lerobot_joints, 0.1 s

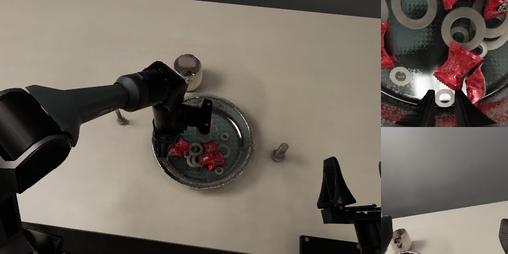R joints 11 1 -1 18 5 1, 180 -257 249, 98 20 4, 20 -93 -31, 100. L joints -31 117 -73 -3 54 53, 284 68 24, -3 2 -100, -100 -1 3, 18. Camera -13 -19 741, 42 6 -91, 13 -99 0
{"right_j1.pos": 10.8, "right_j2.pos": 0.6, "right_j3.pos": -1.0, "right_j4.pos": 17.8, "right_j5.pos": 4.6, "right_j6.pos": 1.1, "right_grip.pos": 100, "left_j1.pos": -31.2, "left_j2.pos": 117.2, "left_j3.pos": -73.3, "left_j4.pos": -2.6, "left_j5.pos": 53.8, "left_j6.pos": 53.2, "left_grip.pos": 18}

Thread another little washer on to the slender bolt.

{"right_j1.pos": 10.8, "right_j2.pos": 0.6, "right_j3.pos": -1.0, "right_j4.pos": 17.8, "right_j5.pos": 4.6, "right_j6.pos": 1.1, "right_grip.pos": 100, "left_j1.pos": -31.3, "left_j2.pos": 115.3, "left_j3.pos": -73.5, "left_j4.pos": -2.4, "left_j5.pos": 54.1, "left_j6.pos": 53.0, "left_grip.pos": 12}
